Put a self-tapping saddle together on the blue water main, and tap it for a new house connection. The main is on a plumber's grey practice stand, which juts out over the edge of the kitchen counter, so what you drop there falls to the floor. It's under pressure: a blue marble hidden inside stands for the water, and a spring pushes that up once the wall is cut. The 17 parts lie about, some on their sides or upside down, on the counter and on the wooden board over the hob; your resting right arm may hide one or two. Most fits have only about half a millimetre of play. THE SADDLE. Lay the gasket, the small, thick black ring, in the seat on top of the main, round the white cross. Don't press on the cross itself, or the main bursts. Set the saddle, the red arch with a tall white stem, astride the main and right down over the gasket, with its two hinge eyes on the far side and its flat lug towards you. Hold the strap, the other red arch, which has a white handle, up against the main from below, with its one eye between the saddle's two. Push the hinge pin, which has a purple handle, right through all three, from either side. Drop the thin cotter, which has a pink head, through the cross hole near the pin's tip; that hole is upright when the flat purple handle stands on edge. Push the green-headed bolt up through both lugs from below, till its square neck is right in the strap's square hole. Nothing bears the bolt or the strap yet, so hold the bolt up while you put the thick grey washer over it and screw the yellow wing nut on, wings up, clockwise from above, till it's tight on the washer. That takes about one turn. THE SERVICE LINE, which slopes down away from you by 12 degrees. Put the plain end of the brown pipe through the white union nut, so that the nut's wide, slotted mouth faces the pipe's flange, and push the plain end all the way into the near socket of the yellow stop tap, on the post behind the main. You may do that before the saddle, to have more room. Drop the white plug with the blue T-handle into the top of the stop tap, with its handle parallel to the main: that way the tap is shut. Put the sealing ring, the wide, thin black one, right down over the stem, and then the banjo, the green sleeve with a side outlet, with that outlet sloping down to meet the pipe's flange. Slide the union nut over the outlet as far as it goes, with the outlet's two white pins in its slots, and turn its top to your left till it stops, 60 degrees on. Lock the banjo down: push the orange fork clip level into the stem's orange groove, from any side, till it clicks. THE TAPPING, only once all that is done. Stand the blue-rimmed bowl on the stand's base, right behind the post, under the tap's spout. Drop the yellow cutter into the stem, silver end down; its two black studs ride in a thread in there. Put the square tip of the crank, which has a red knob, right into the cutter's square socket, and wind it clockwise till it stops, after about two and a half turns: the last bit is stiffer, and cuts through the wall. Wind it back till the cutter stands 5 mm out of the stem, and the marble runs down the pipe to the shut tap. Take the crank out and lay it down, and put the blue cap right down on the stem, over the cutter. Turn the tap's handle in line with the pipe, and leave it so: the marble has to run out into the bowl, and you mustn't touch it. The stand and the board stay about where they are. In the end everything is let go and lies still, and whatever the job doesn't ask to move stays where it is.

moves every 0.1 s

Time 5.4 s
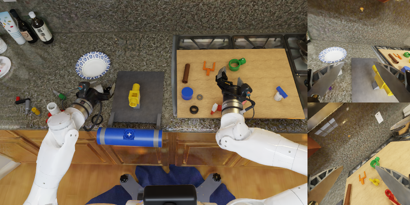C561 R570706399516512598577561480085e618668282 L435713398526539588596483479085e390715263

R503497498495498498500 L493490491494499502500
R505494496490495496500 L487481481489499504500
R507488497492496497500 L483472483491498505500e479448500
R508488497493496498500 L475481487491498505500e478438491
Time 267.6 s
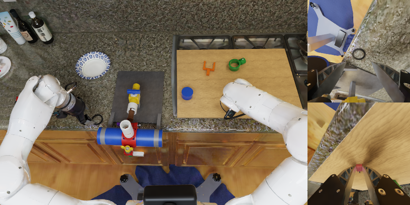C561 R589745383536586536428501570015e588635297 L414746372523597512454500589072e389665283

R499500499500500500485
R499500499499499500485
hold
hold
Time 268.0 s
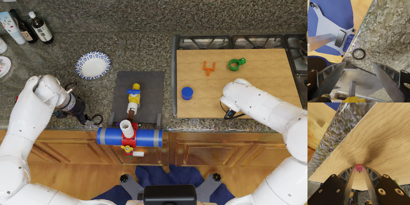C561 R589745383535586536428501569015e588634296 L414746372523597512454500589072e389665283

hold
hold
R499486499
R499472499
R488471500500503505490
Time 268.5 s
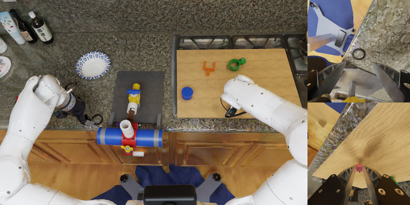C561 R588738382535587534428501570015e588633294 L414746372523597512454500589072e389665283

R478479497498505509490
R470488495496505511490
R466493495496506512490
R472497496497505510490
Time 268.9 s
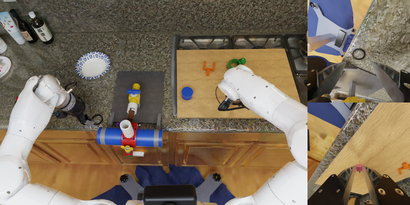C561 R576734380523593527434495575015e588632293 L414746372523597512454500589072e389665283

R472498495496505510490
R468498493495506512490
R472498496496505510490
R472498495496505510490
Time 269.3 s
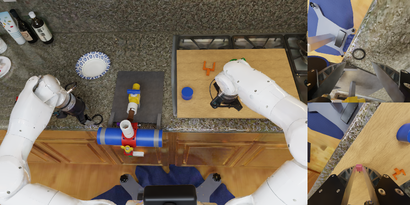C561 R564733377511597519441491580015e587633295 L414746372523597512454500589072e389665283

R468498493496506512490
R472497495497505510490
R473498495496505510490
R468498494495506512490
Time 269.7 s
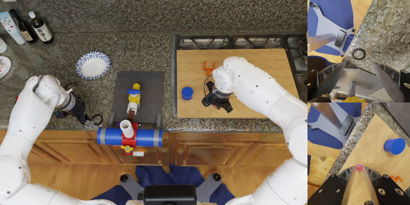C561 R551732374497599513449487585015e588635297 L414746372523597512454500589072e389665283

R472498495496505510490
R472498494496505510490
R468498493495506512490
R473498495496505510490
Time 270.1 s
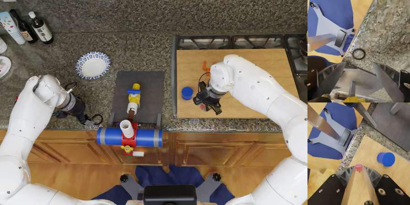C561 R539731371482598507458486589015e588637299 L414746372523597512454500589072e389665283

R473498495496505510490e499502503
R467497493495506512490
R473499495496505510490
R473499495496505510490
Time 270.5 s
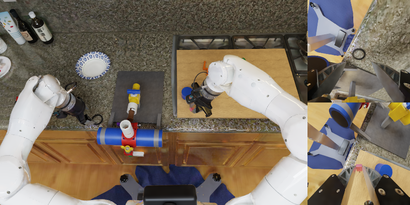C561 R527730369468595503466486593015e588638300 L414746372523597512454500589072e389665283

R468498494495507512490
R472498494496505510490
R472498493496505510490
R468498493495506512490
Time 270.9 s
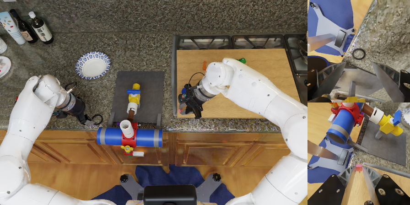C561 R514728366454589500476487596015e589641302 L414746372523597512454500589072e389665283

R472499493495505510490
R473499493495505510490
R467497493495506512490
R473499493496505510490
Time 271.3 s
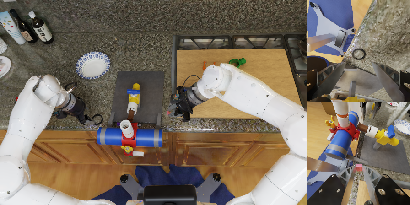C561 R502727363441580499485491598015e591644303 L414746372523597512454500589072e389665283

R472499492496505510490
R468497492495506512490
R473498492495505510490
R473499493495505510490
